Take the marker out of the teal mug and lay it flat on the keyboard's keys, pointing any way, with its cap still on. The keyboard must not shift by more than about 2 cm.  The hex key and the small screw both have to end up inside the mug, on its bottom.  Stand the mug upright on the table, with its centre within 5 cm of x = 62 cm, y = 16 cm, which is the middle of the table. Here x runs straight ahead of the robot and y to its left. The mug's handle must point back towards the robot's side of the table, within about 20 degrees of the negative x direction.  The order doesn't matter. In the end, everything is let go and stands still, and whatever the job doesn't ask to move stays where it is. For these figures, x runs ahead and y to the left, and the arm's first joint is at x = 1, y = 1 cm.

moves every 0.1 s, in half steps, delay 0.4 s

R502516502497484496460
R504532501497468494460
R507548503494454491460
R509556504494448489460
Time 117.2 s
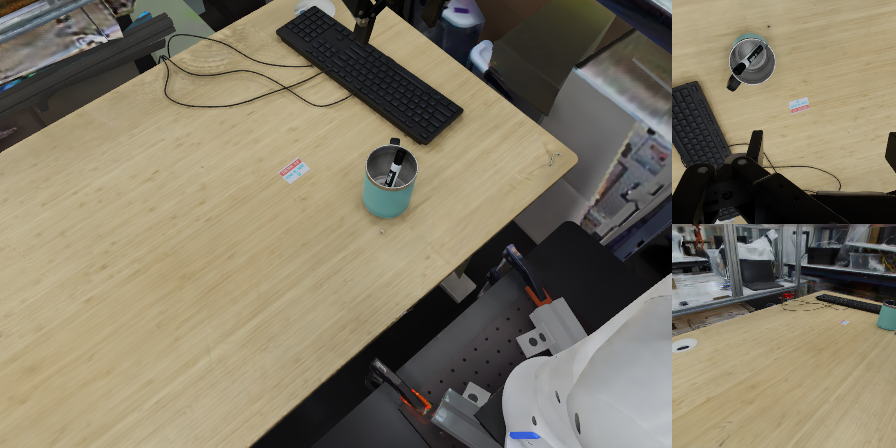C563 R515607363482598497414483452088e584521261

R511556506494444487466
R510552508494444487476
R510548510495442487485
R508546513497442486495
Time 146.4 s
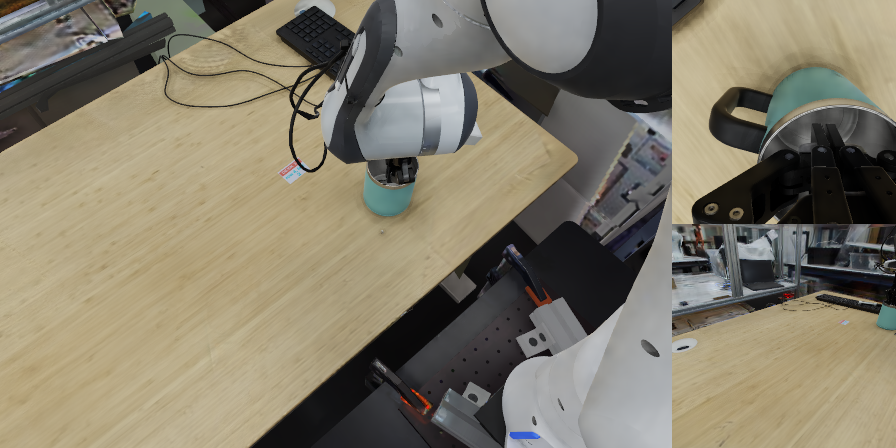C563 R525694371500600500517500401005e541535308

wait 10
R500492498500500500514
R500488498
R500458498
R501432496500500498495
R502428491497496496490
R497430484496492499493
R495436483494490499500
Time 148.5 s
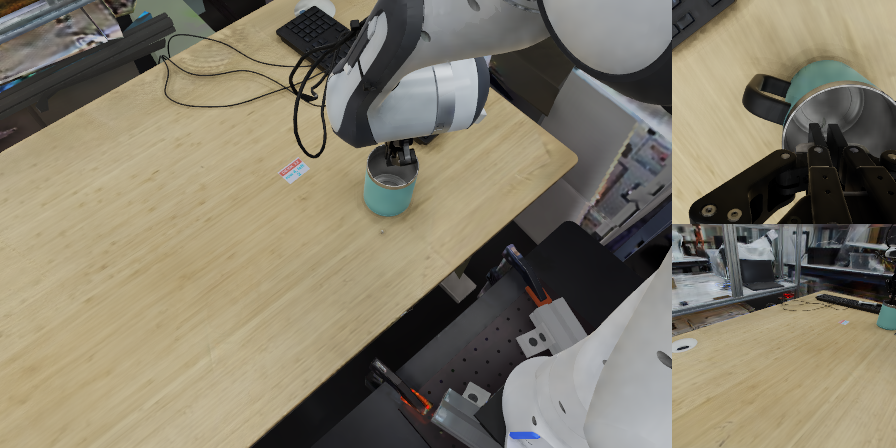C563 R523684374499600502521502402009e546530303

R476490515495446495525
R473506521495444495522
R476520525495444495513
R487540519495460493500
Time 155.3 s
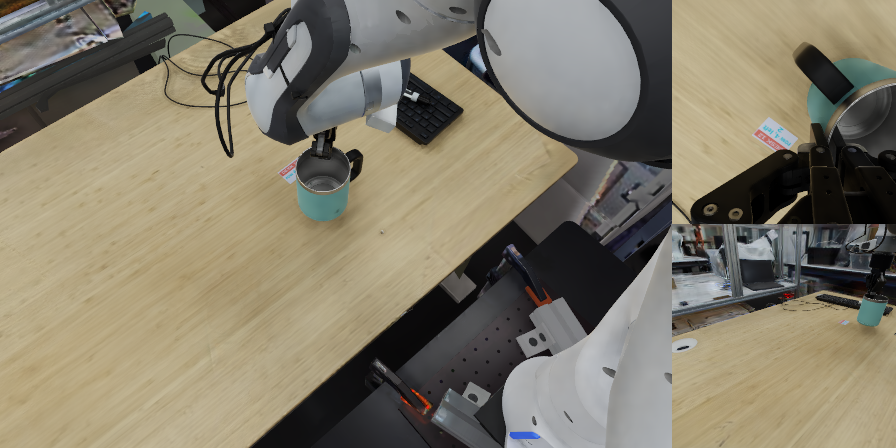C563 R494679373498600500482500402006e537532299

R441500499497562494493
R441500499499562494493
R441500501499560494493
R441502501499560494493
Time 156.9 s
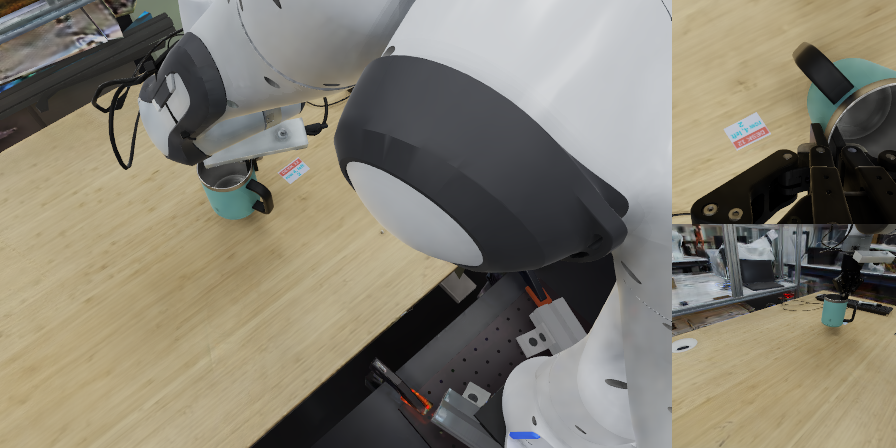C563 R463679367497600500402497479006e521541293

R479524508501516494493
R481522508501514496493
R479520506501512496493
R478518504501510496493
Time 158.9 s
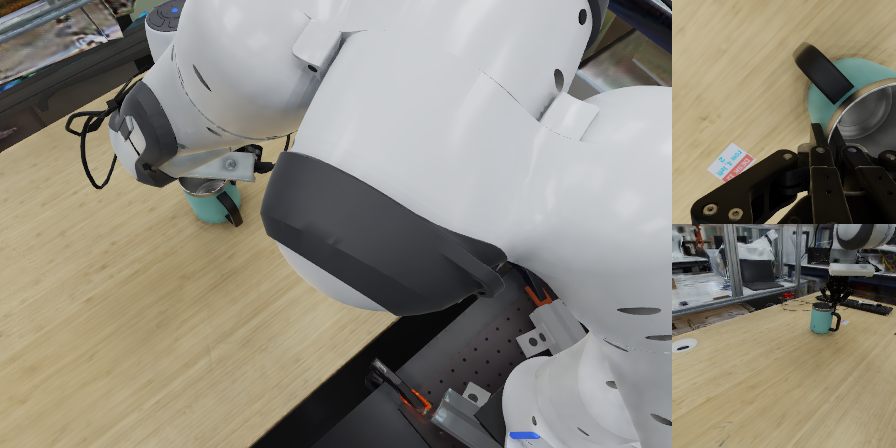C563 R454689366499600500400499509006e511551292

R504502499
R504502499
R504502499
R504502499
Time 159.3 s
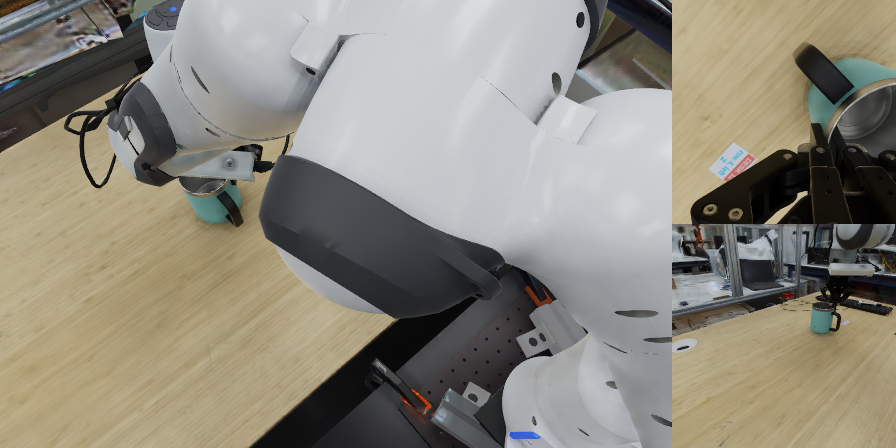C563 R454688366499600500400499509006e511551292

R504502499
R504502499
R504502499
R504502499
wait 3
R504500499500500500525
R504500499500500500525
R504500499500500500525
R498498500500500500516
R494466501500500502507
R494438501
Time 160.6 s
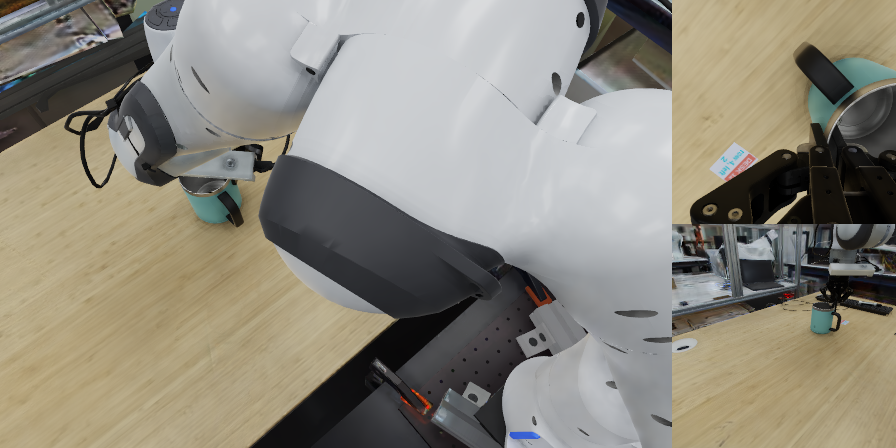C563 R454689366500600500400500509012e511551292

R499404496498496502500
R504378489498494502500
R531404478496482503500
R559442469496470503500
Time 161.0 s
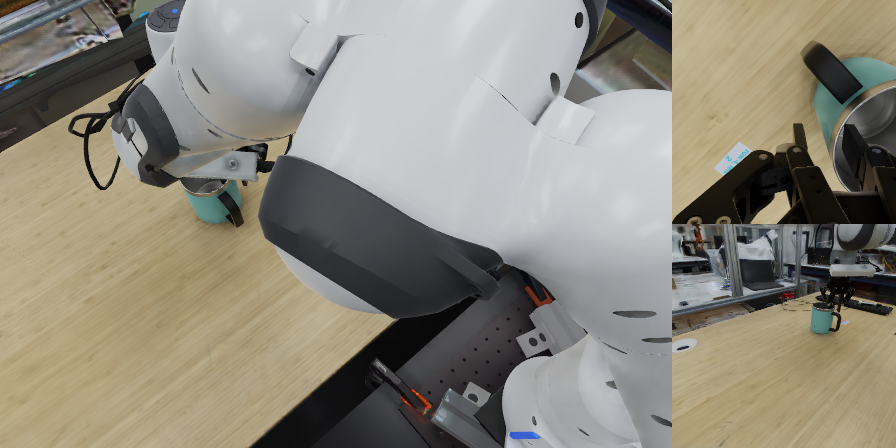C563 R455688367501600501400501509032e511550291

R580488461496460503500
R588514461496454503500
R586526468499452506500
R582526472499450508500
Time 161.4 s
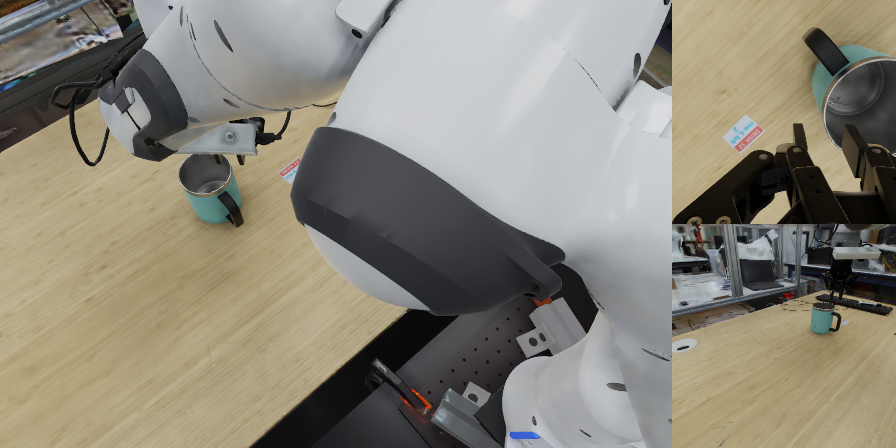C563 R457675368501600501400501502032e517544290

R578524473501450508500
R576522474501450508500
R574520474502450510500
R574518474500450510500
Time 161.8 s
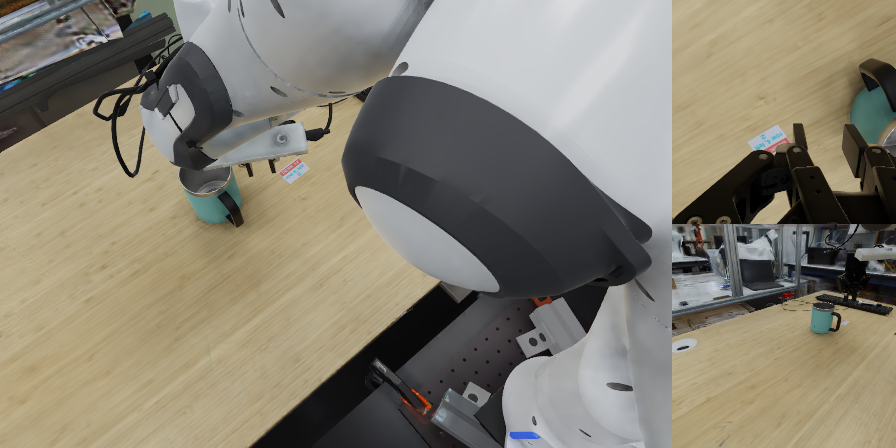C563 R470678364503600499402503481032e523539290

R575518476502450510500
R573518478502450510500
R573518476502450510500
R571518479502450510500
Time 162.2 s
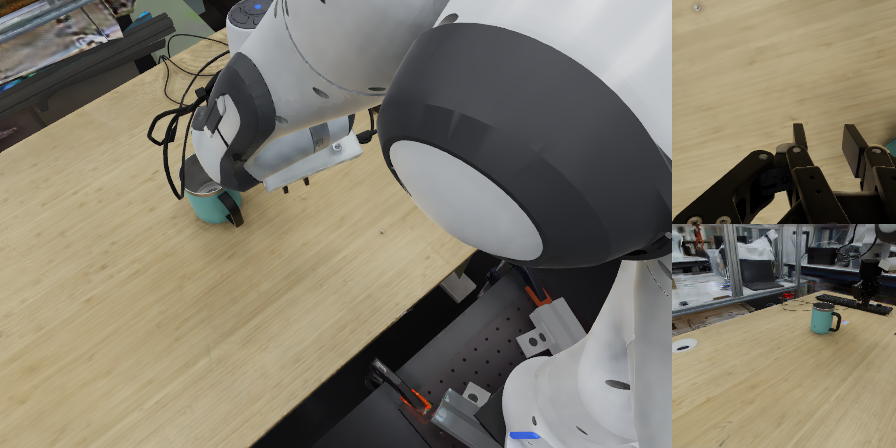C563 R484685361504600499410503457032e527536292

R571518479502452510500
R572518481502452510500
R572520483504452509500
R572520485504452509500
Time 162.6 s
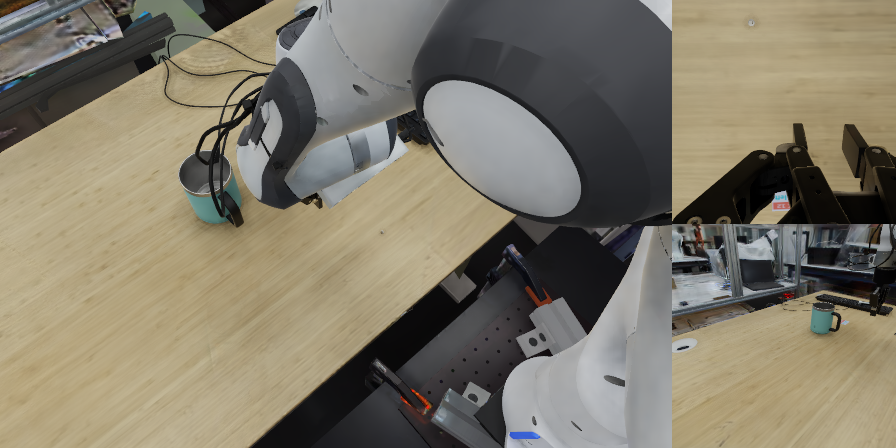C563 R497690357504600498424502435032e530535295

R549508491505468507500
R542510494505472507500
R534512498505474507500
R532516498505474507500
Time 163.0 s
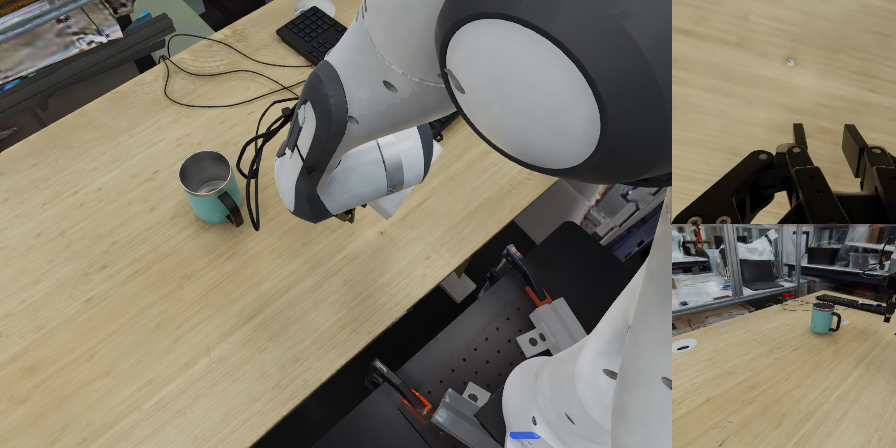C563 R509696353503600497443499418032e534535299

R525512503507482505500
R518516507507488505500
R510520508507492505500
R506522509507496505500
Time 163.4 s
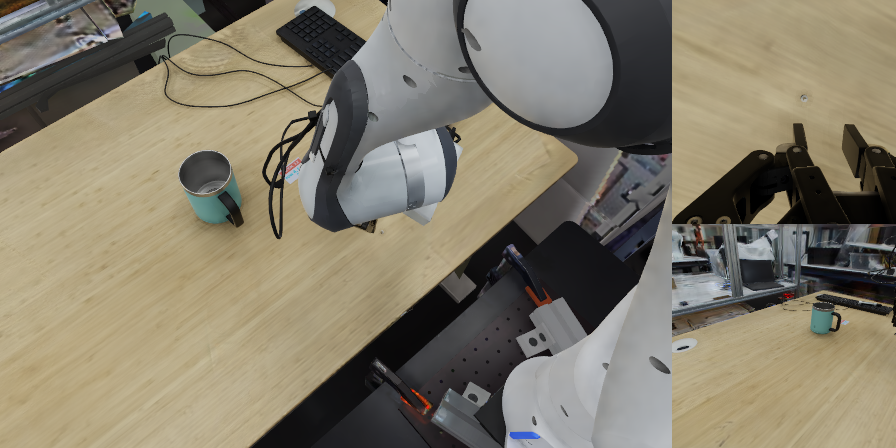C563 R516699351502600497457498410032e536535304

R506522511507496503500
R506520513507498503500
R503520516507498503500
R501518516507498503500
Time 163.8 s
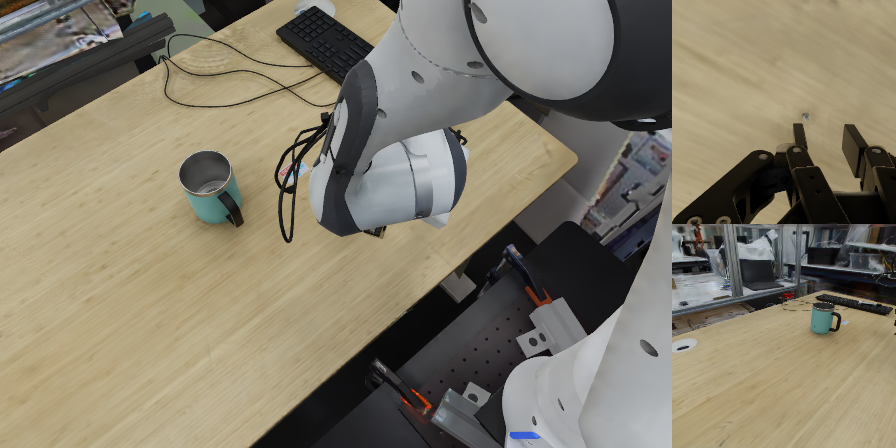C563 R519702350501600497463497407032e538536307

R501518518507498503500
R497512519507498503500
R496508521507500503500
R494502521507500503500
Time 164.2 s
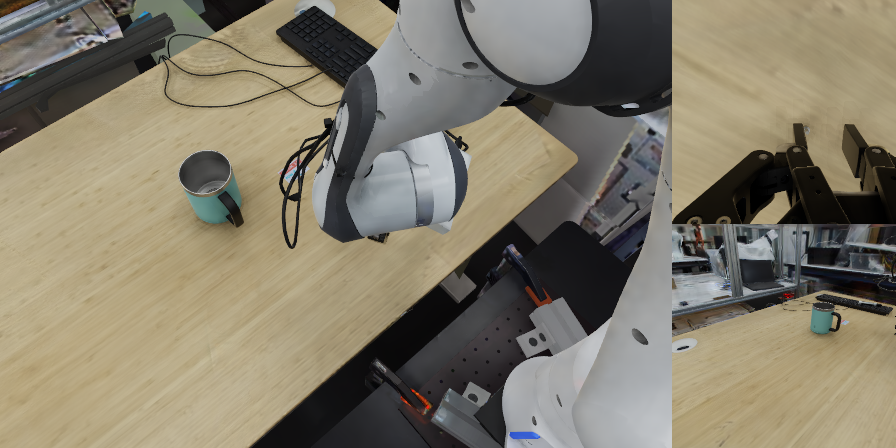C563 R521705349501600497465497406032e537538310

R494500521507500503500
R494498521507502503500
R493498520507502503500
R495500515507502503500
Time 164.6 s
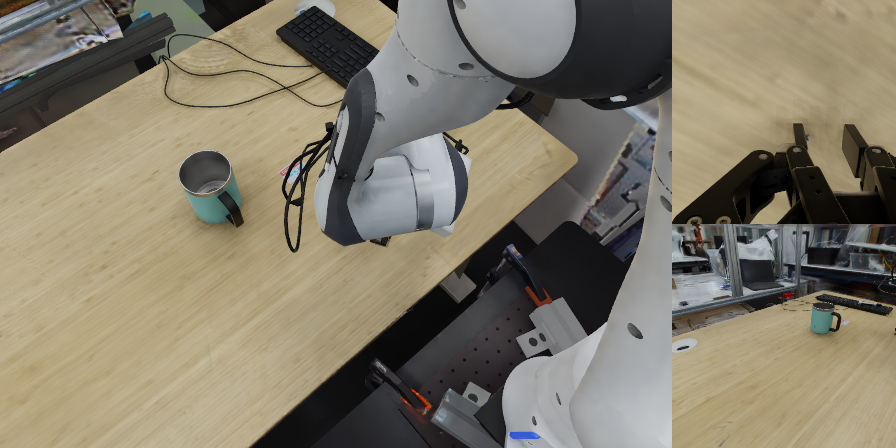C563 R522707348502600496466497406032e537539312

R498502511
R499502504
hold
hold
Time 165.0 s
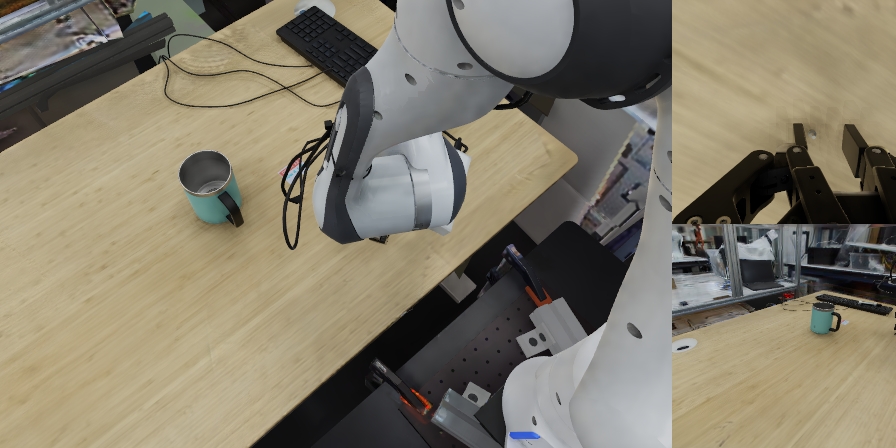C563 R521706350501600498465499406032e537540313

hold
hold
hold
hold
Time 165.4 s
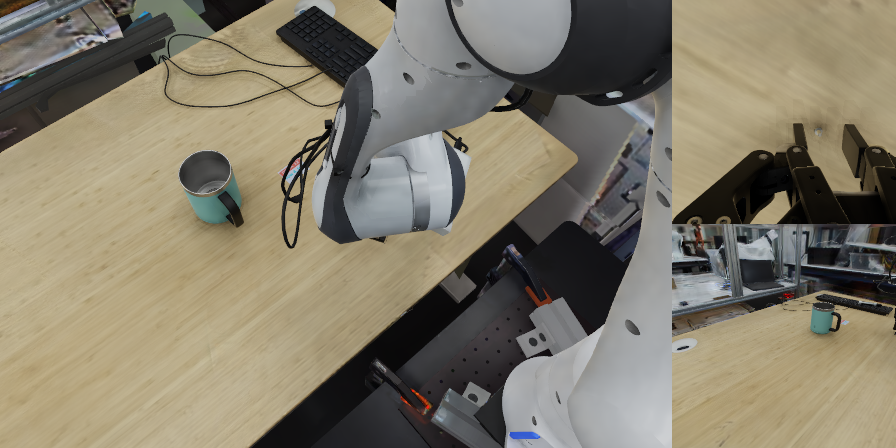C563 R521707351500600500465500406032e537540314

R500504500
R500510502
R502510502
R502514502
R502516502
R500516502500498500489
R500514502500498500489
R500512502500500500492
R498512502
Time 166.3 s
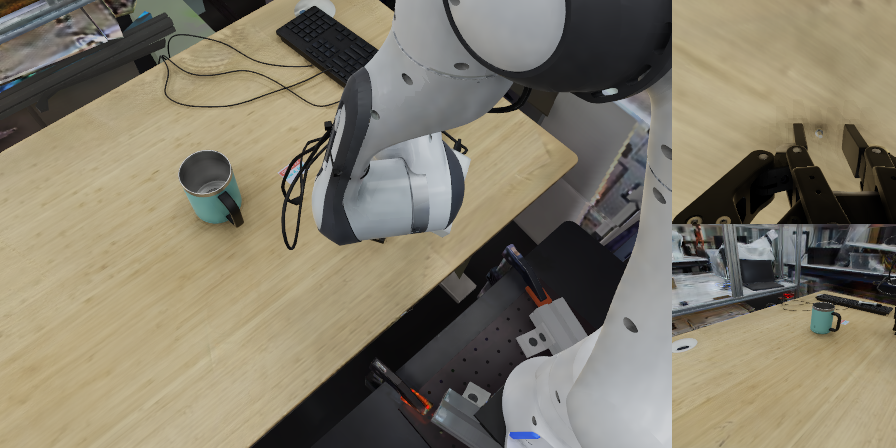C563 R521708351500600500465500406032e537541315

R498510502
R498510500
R500510500
R500510500
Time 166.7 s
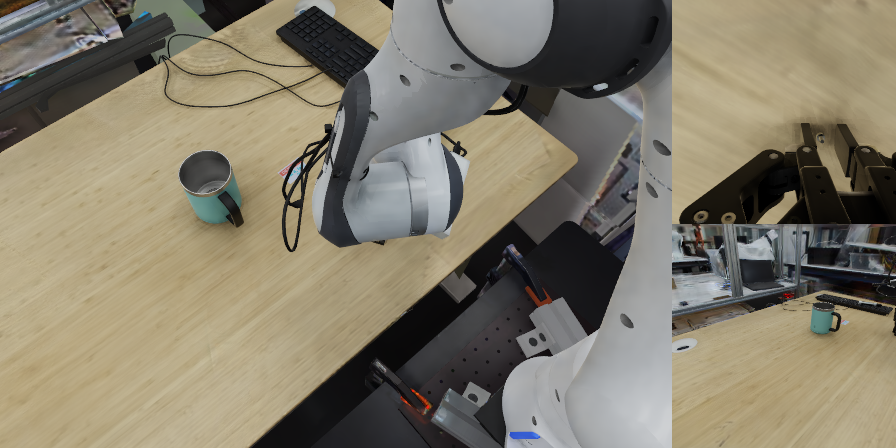C563 R521710351500600500465500406021e537543316

R500508500
R502508500
R500500500
hold
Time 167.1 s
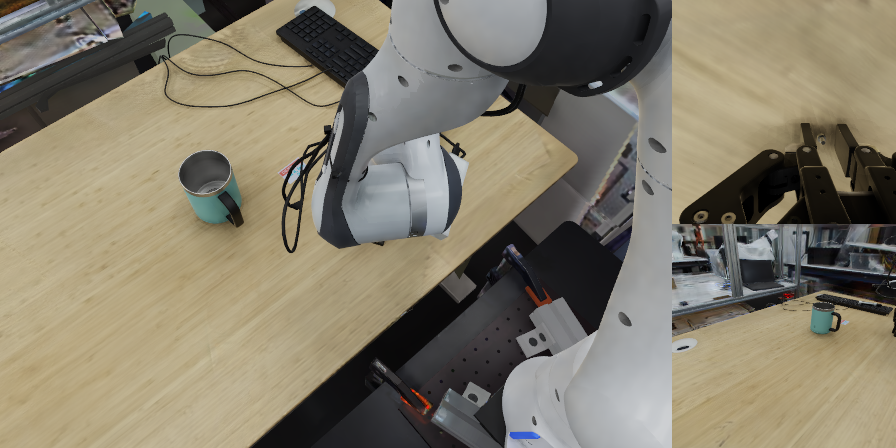C563 R521710351500600500465500406021e536543317

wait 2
R500500500500500500479
R500498500500500500479
R500498500500500500482
R500498500500500500491
R500498500500500500495
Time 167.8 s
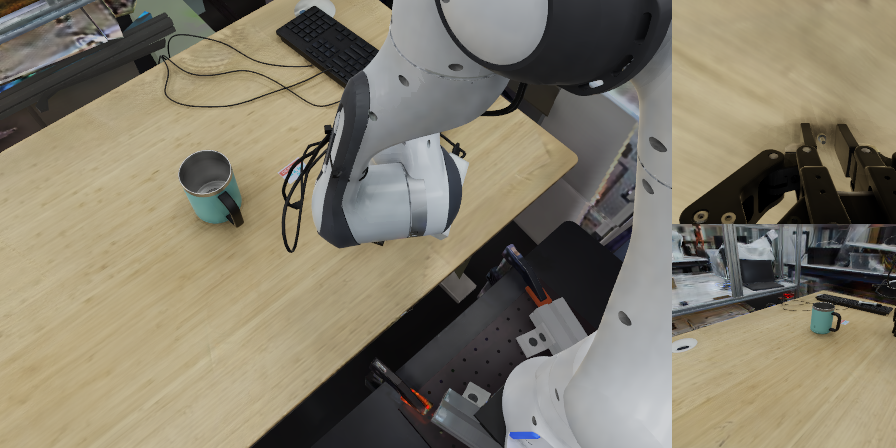C563 R521710351500600500465500406020e537543317

R500498500500500500495
R492468501500496500495
R482440503500494500495
R460420505500484500495
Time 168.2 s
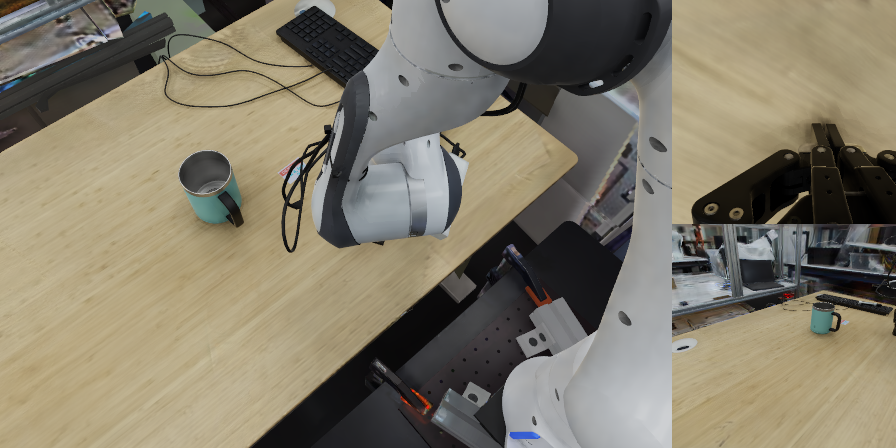C563 R521710351500600500465500406005e537543317

R439408501498478500495
R422414498496474501495
R418426497496472501495
R418440499494472501495
R421450501496472499495
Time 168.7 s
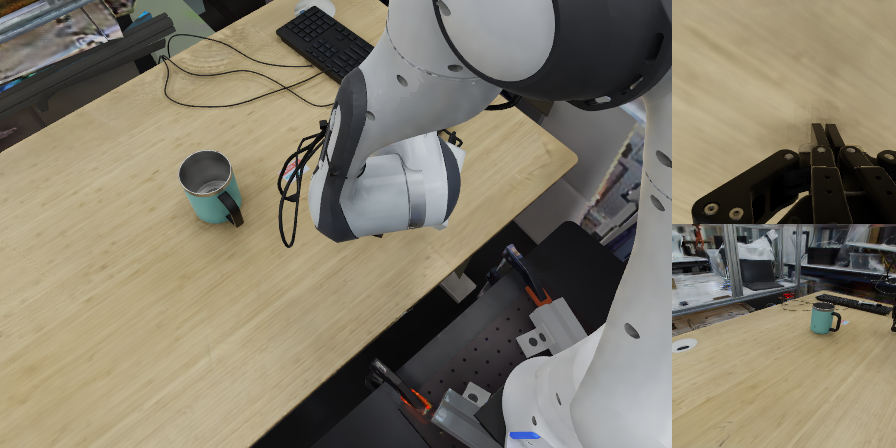C563 R518705354501600502470502405005e536540312

R421454504495470497495
R420456507495470497495
R418456507495470497495
R418456509495470497495
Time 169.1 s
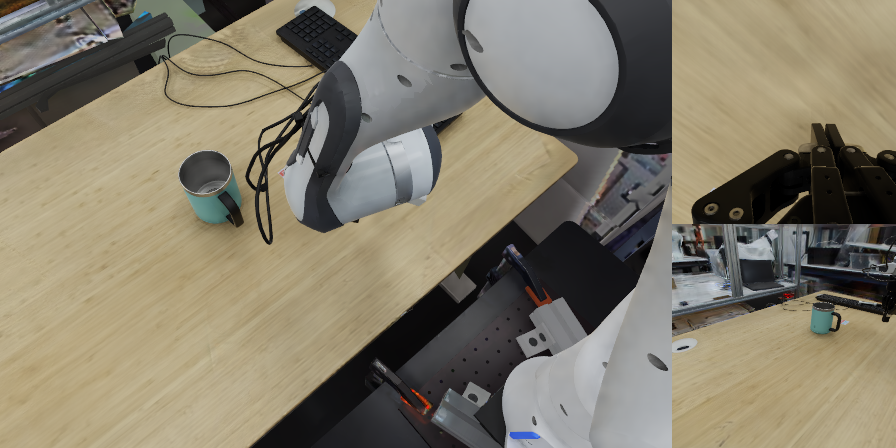C563 R505696356499600502486502401005e536535303

R420456509497468496495
R421458511497466496495
R420460509497464494495
R418462509497464494495
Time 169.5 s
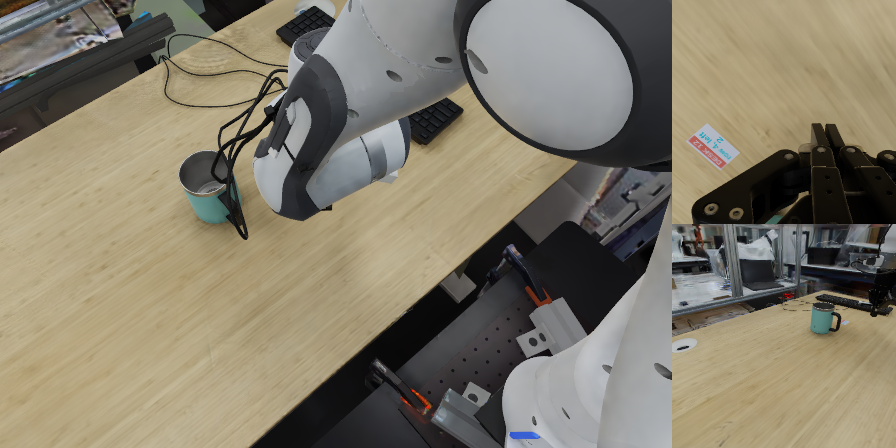C563 R492690358498600501502501400005e535534301

R417464511497464494495
R417468511497464494495
R417470513497464494495
R415472516497464494495
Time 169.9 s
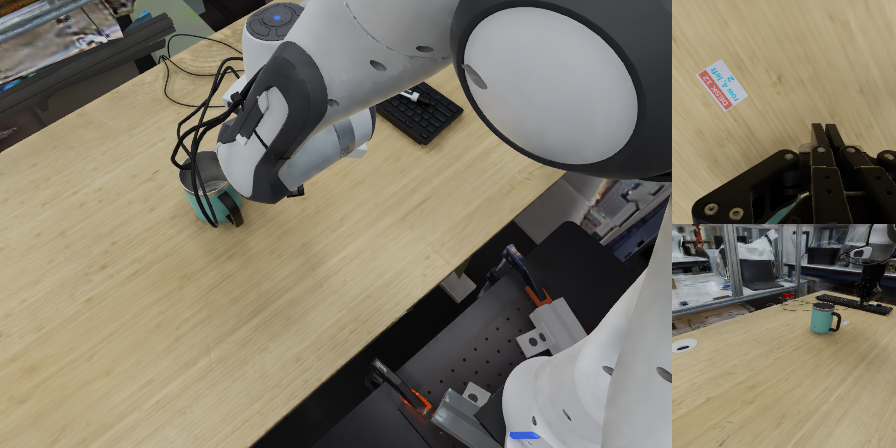C563 R479684360498600501519502402005e534534299

R415472516497464494495
R416472518499464494495
R414484518499464494495
R412494518499464492495
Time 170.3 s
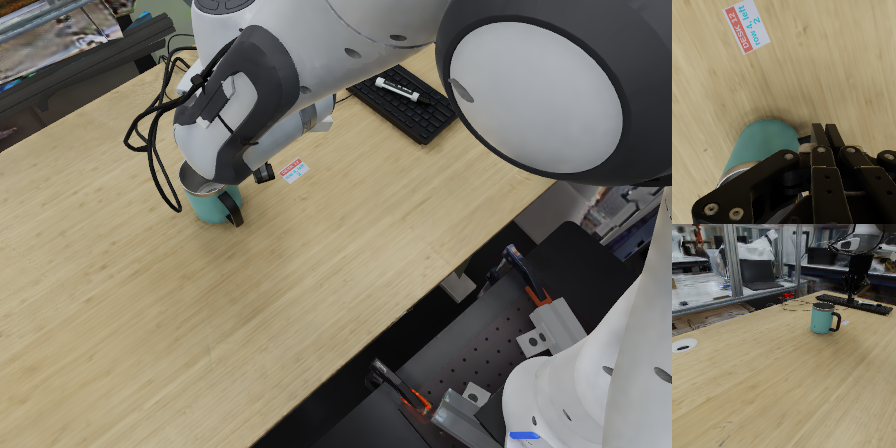C563 R466678362498600501536502407005e532536300

R424528518499468492495
R436556518499472494495
R460576514499482494495
R478580510497488494495
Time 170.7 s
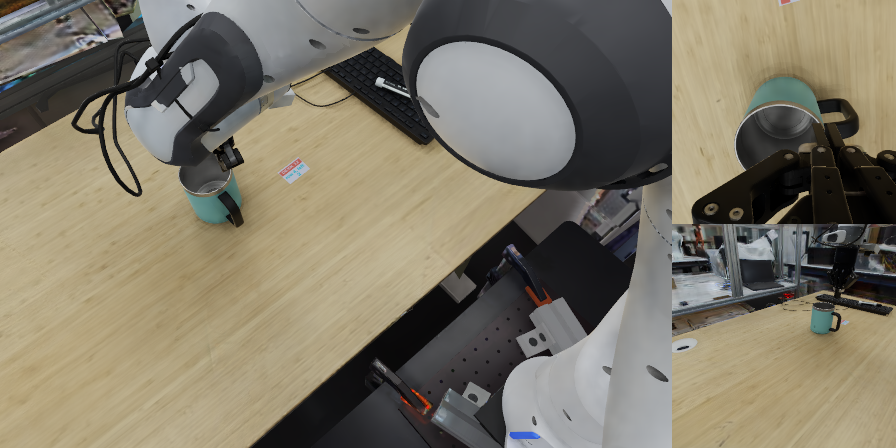C563 R453673364497600501552502414005e528539301

R488570510499492496495
R490544512
R490532512
R492524510
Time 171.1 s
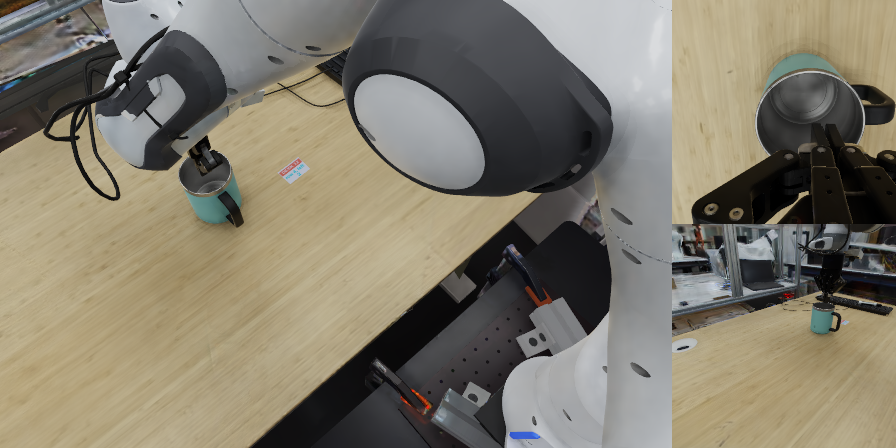C563 R445680365499600500562501421005e522546304

R491524508
R493524505
R493522505
R493522505
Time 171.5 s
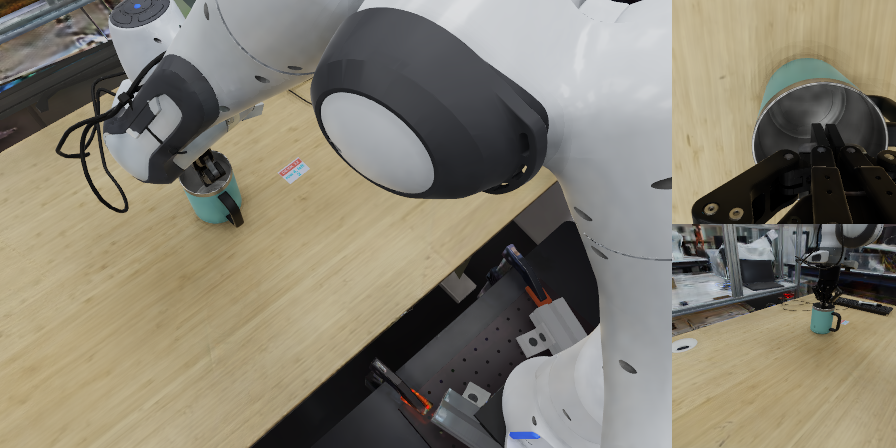C563 R444688366501600499563499422005e518551307

R493520505
R495520505
R495514505
R495508505
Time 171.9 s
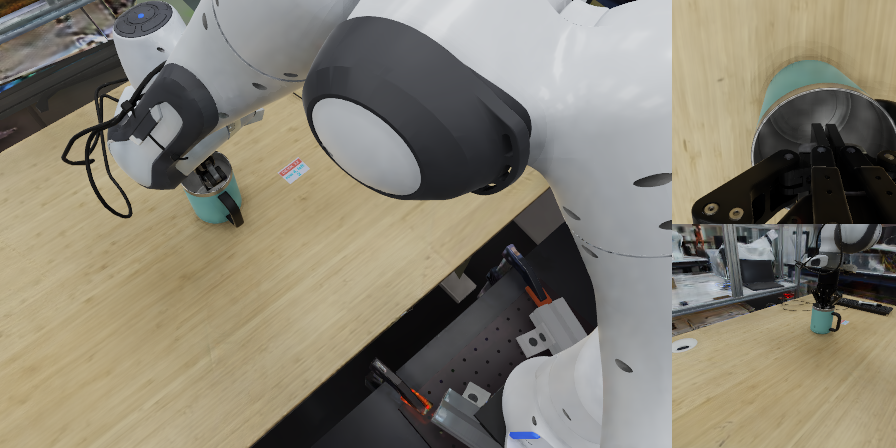C563 R444691366501600499563499423005e517553308

R493502505
R493500505
R494500503
hold
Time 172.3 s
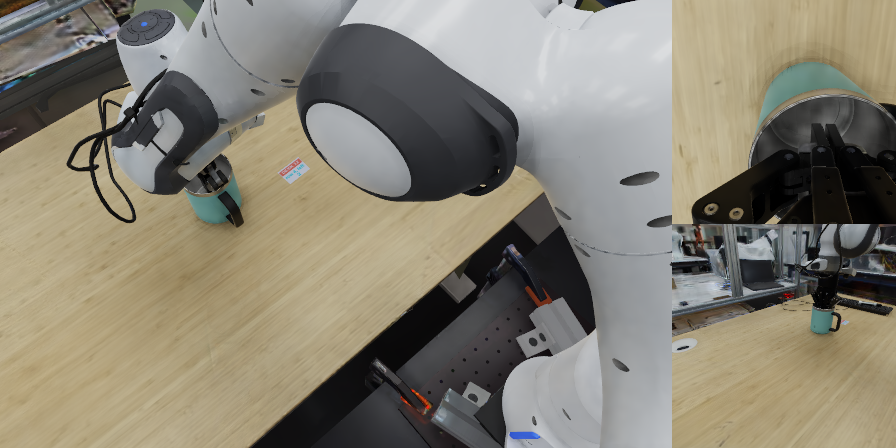C563 R444694366501600499563499423005e516555309

hold
hold
hold
hold
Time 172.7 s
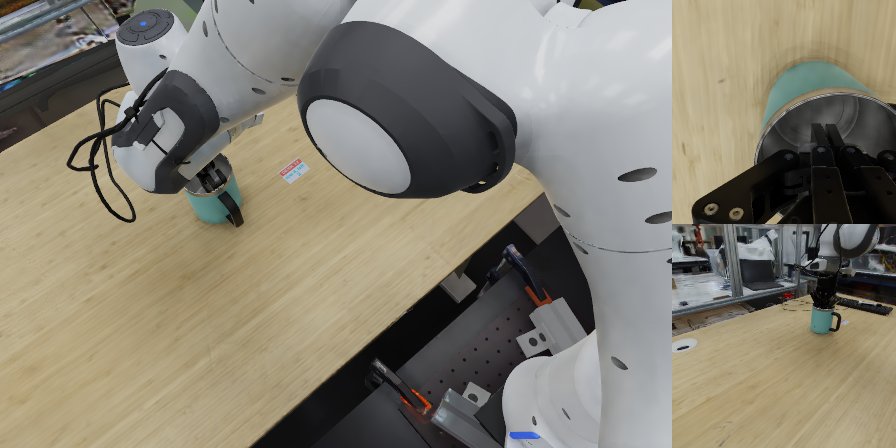C563 R443694366500600500564500423005e516555309

hold
R502494502500502500514
R503490504
R505466503
R505442503500502500495
